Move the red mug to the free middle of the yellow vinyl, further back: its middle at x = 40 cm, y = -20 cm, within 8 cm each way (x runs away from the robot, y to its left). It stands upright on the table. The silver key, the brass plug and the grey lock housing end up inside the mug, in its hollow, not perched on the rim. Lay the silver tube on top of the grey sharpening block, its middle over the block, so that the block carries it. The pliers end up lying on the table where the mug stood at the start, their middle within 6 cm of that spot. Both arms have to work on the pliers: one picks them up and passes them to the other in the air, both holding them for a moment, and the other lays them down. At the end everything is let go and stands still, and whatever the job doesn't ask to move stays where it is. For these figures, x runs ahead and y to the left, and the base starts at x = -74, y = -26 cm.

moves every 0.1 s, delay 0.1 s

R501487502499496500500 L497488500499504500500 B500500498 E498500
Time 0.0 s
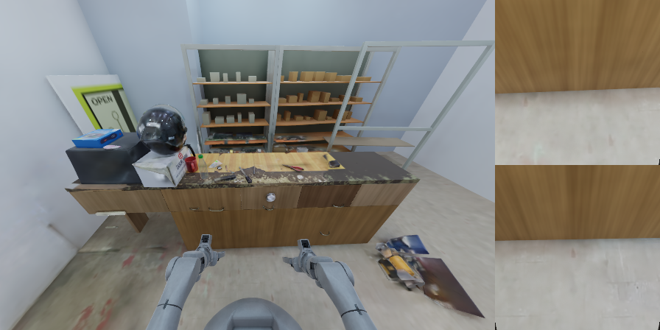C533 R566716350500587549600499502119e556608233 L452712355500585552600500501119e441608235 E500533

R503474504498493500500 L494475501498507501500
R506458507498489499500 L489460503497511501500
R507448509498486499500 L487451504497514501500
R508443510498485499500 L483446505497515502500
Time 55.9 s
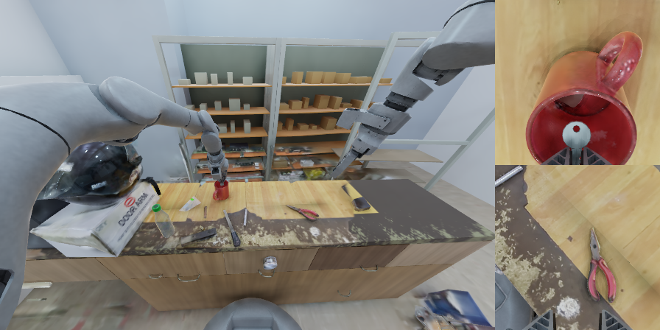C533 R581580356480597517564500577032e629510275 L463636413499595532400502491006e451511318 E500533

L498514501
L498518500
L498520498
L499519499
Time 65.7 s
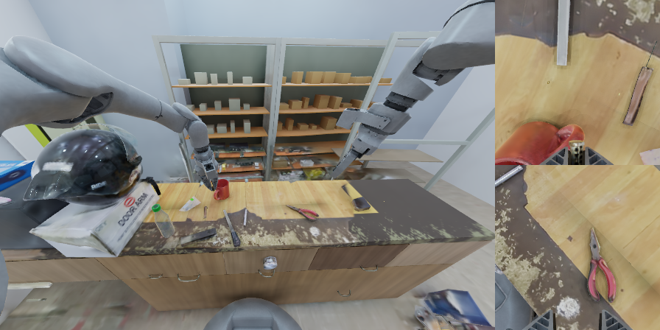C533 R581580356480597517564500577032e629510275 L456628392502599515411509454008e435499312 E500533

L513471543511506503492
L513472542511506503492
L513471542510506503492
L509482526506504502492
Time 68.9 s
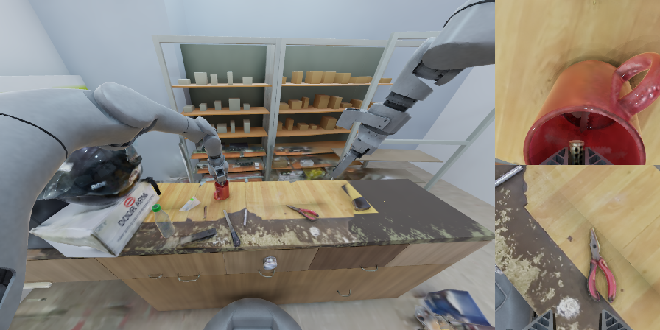C533 R581580356480597517564500577032e629510275 L463640413500595532406511468008e448513319 E500533

L498516500
L499510501
L499507501
L499505502
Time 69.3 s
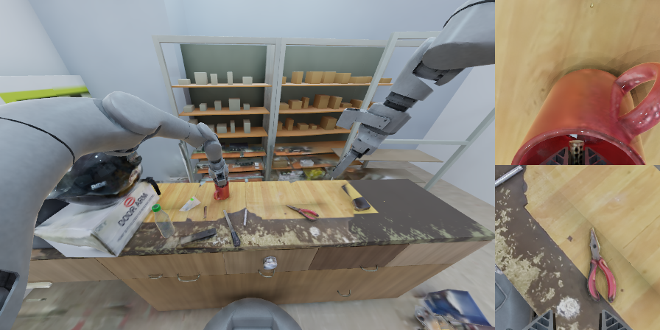C533 R581580356480597517564500577032e629510275 L463645413500595532406511468008e448516319 E500533

L499504502
L499502501
L499501501500499500514
L499501501500499500506
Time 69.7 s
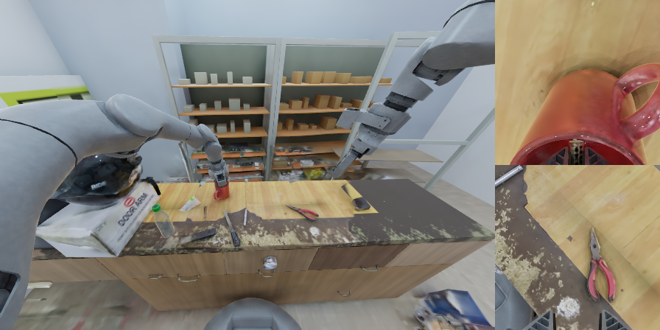C533 R581580356480597517564500577032e629510275 L463646413500595532406511468009e449517319 E500533

hold
hold
hold
hold
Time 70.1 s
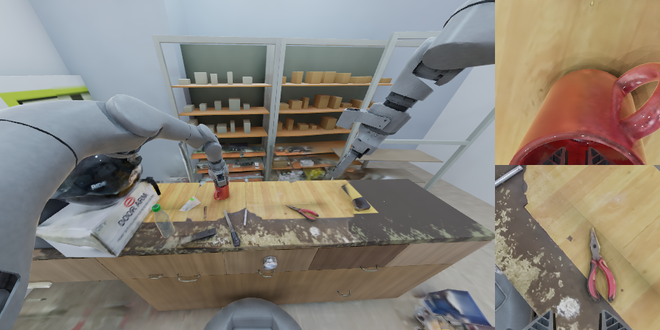C533 R581580356480597517564500577032e629510275 L463646414499595532406511467013e449517319 E500533

L500481500
L500462500
L501449502501500500518
L501447502501501500518
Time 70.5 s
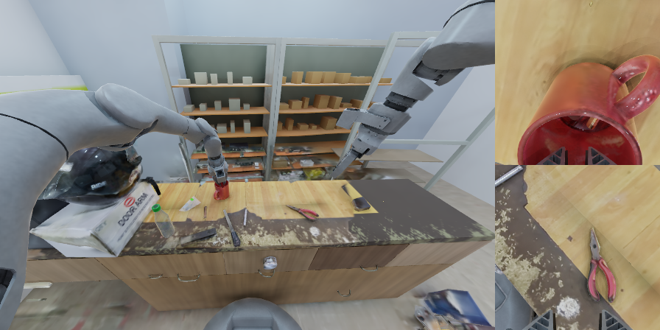C533 R581580356480597517564500577032e629510275 L462638413499595532406510466016e447512318 E500533

L502466502501501499511
L502486502
L502498500
L501499500
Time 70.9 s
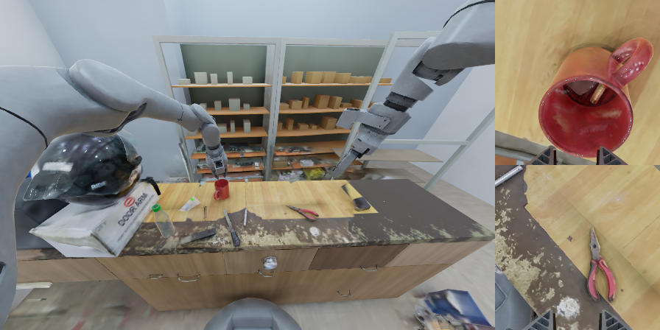C533 R581580356480597517564500577032e629510275 L462628413499595533406511467029e446505316 E500533

L501499500
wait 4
L514503488496503500500e505501501
L545508456488510501500e512501501
L574512420481520503500e520500501
L581510399478527504500e523500500
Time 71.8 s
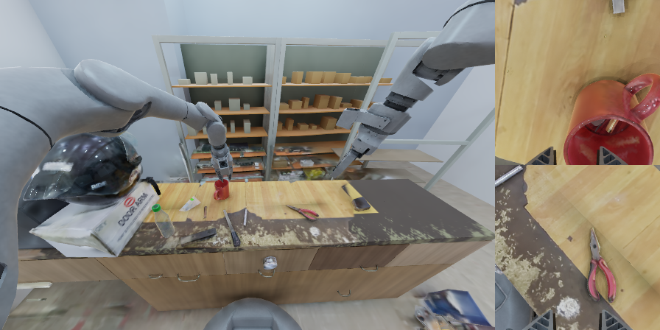C533 R581580356480597517564500577032e629510275 L475628402502597523403507475029e448505316 E500533

L567503404481527505500e522501500
L540500435488520504500e515501500
L515501471494509502500e508502500
L502502492
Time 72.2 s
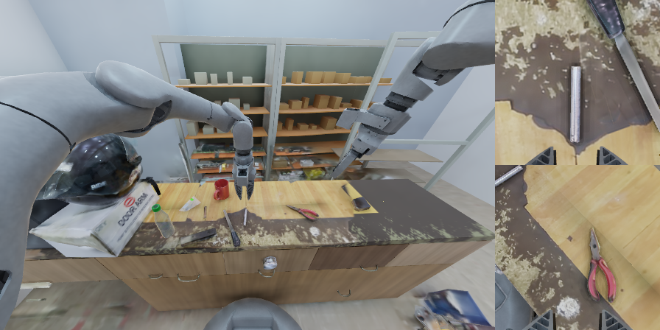C533 R581580356480597517564500577032e629510275 L498628372500600501400500505029e455504316 E500533

hold
hold
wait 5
L500507500
L500513499
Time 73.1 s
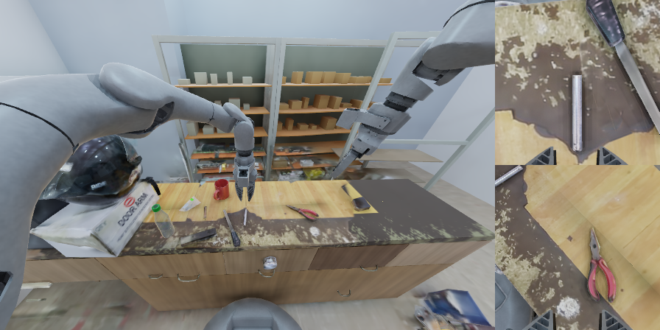C533 R581580356480597517564500577032e629510275 L498629371500600499400500506029e456505316 E500533

L499516500
L499516499
L499516498
L499517498
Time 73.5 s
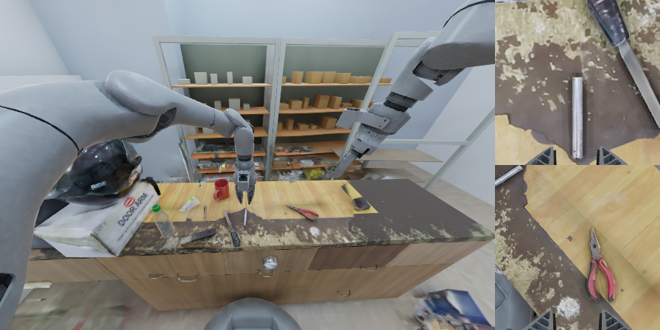C533 R581580356480597517564500577032e629510275 L498634370500600499400500506029e456507317 E500533

L499513499
L500513499
L500514500
L499516500
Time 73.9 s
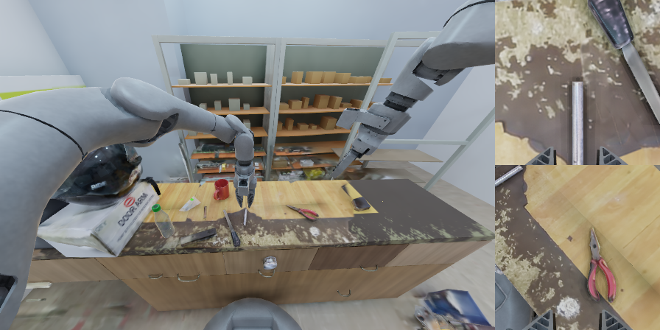C533 R581580356480597517564500577032e629510275 L498639369500600499400500506029e456510318 E500533

L499516499
L499517499
L499517499
L499513499
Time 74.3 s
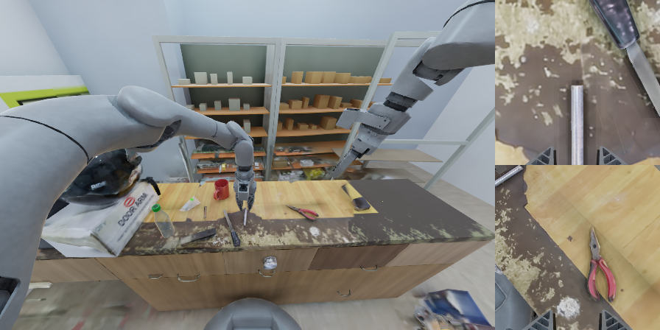C533 R581580356480597517564500577032e629510275 L498645369500600499400500506029e457513318 E500533

L499512500
L500514501
L500516501
L499517501
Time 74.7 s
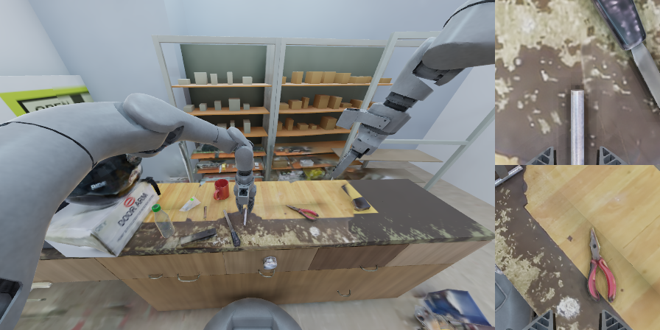C533 R581580356480597517564500577032e629510275 L498650368500600499400500506029e457516319 E500533

L499517501
L499516501
L499512500
L499509501
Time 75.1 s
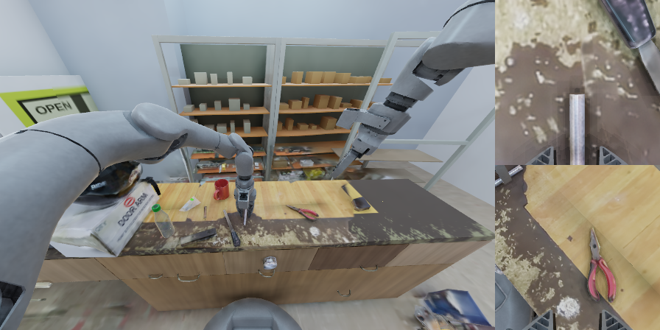C533 R581580356480597517564500577032e629510275 L498656368500600499400500506029e459520319 E500533

L500508501
L499507501
L499505501
L499503502501500500471
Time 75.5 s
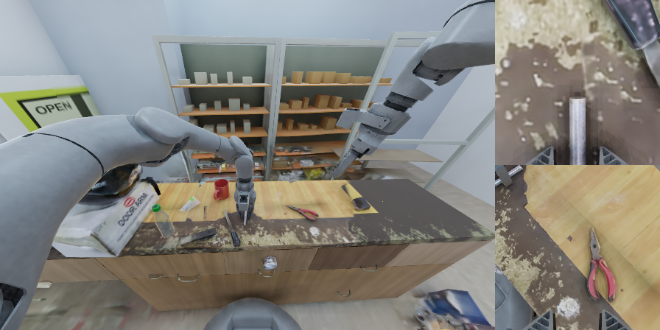C533 R581580356480597517564500577032e629510275 L498659368500600499400500506029e459522319 E500533

L499502502501500500471
L499501502501500500488
L499500502501500500490
L499500502500500500490
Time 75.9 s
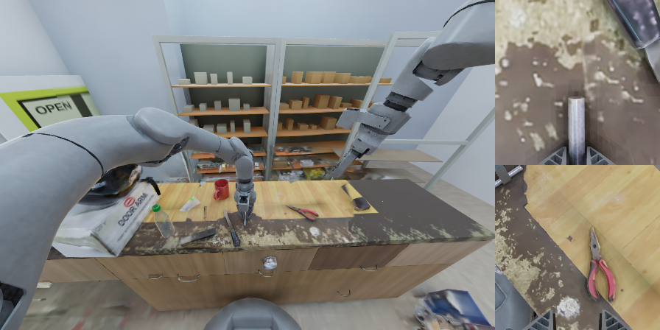C533 R581580356480597517564500577032e629510275 L498659368500600500400500506011e459522319 E500533

L499500502500500501490
L499488501
L500476499
L500467503
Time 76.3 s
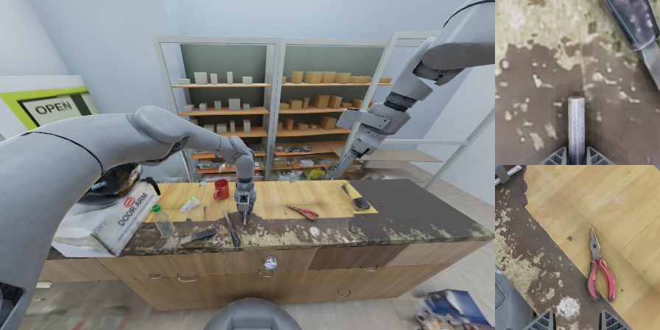C533 R581580356480597517564500577032e629510275 L498657368499600499400499506011e459520319 E500533

L501465504
L501478503
L501491502
L501498500
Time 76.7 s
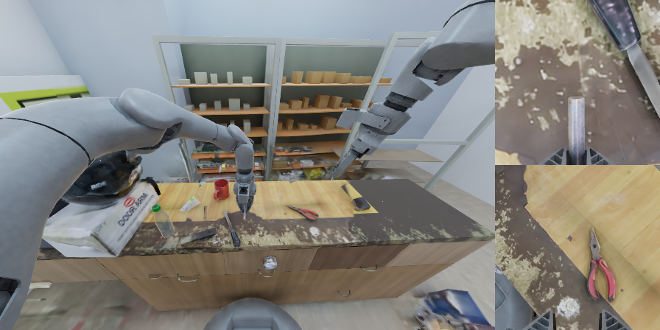C533 R581580356480597517564500577032e629510275 L498647368499600500400499506011e457514318 E500533

L501498501
L501498501
L501498501
hold
hold
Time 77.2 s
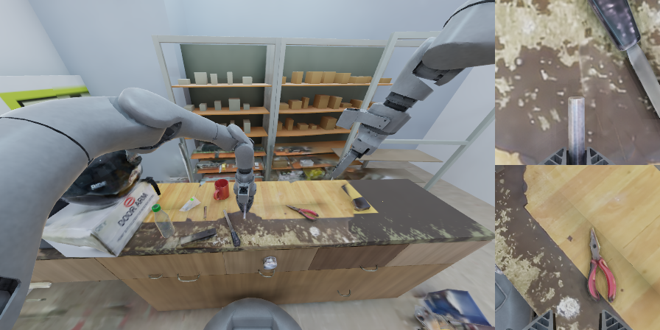C533 R581580356480597517564500577032e629510275 L498647368499600500400499506011e457513318 E500533

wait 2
L501500501500499499490e497499500
L502498501500495497490e494496500
L504497502500490495490e491492499
L502495505501486494490e487489499
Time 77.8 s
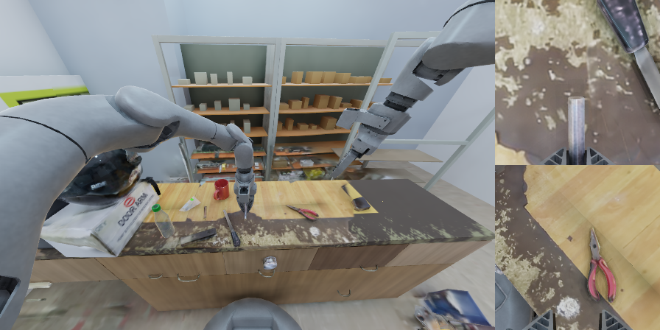C533 R581580356480597517564500577032e629510275 L499646368502600500400502501011e455512318 E500533

L501492508501482493490e483486498
L498490510500477492490e480484497
L492489513500473492490e477482495
L484489514501470492490e474480493
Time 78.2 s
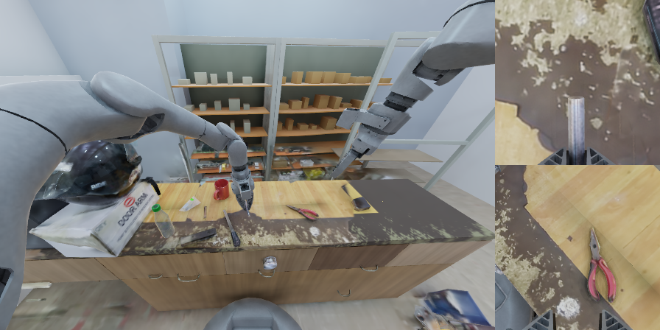C533 R581580356480597517564500577032e629510275 L500643370513599501404513474011e449507317 E500533

L475489514501467493490e472478491
L465490512500465495490e471478489
L456492507499464497490e471479487
L447496499498463499490e471480485
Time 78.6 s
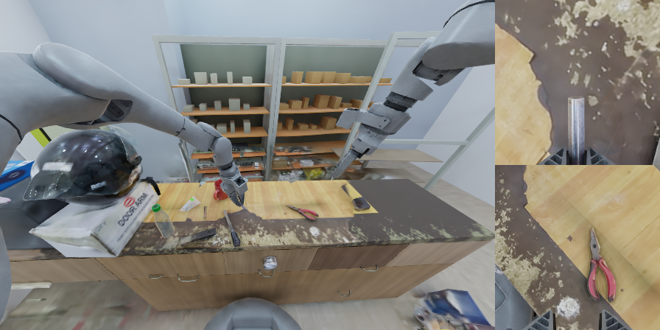C533 R581580356480597517564500577032e629510275 L490640373520598508428520433011e438499313 E500533

L441499489497464501490e471481484
L437502479496466503490e472483483
L438503469495468504490e474485483
L441504460494471506490e476487483
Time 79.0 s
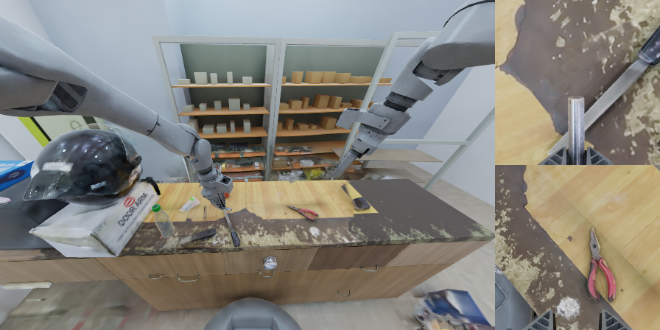C533 R581580356480597517564500577032e629510275 L467641366513598511469515406011e427492307 E500533

L447504455493475506490e478490484
L454504454493480506490e481492486
L464502459494484505490e485494488
L474501467495489504490e489496491
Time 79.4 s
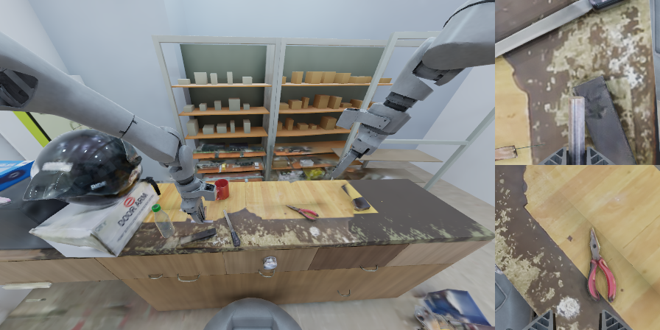C533 R581580356480597517564500577032e629510275 L448642348503600504501504400011e420489301 E500533

L484501480497493503490e493498495
L493501492499497501490e497499498
L497501498
hold
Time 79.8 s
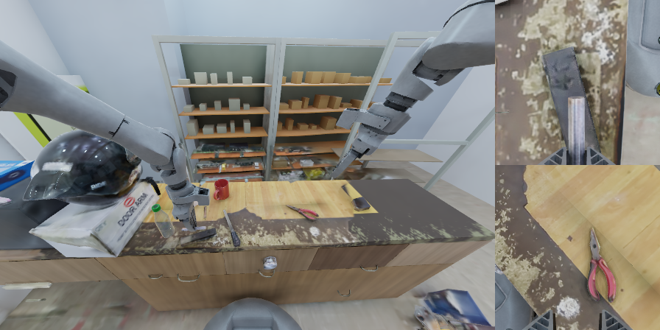C533 R581580356480597517564500577032e629510275 L443642341500600500509500400011e417488299 E500533

hold
L498501499
hold
hold
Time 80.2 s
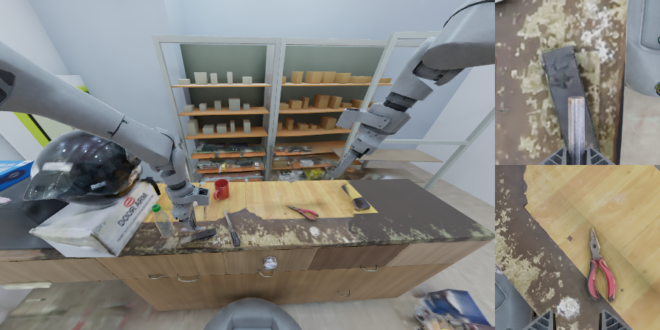C533 R581580356480597517564500577032e629510275 L442643341500600500509500400011e417488299 E500533

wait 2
L502506501
L504511501
L505515501
L505516500499499501490
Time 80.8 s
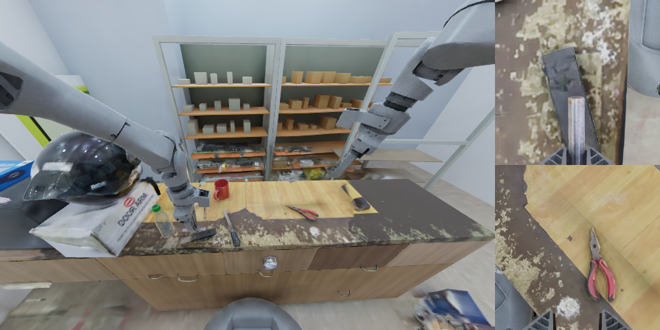C533 R581580356480597517564500577032e629510275 L443645342500600501509501400011e418489300 E500533

L506516500
L504516499e498516508
L504515499e496516507
L500511498
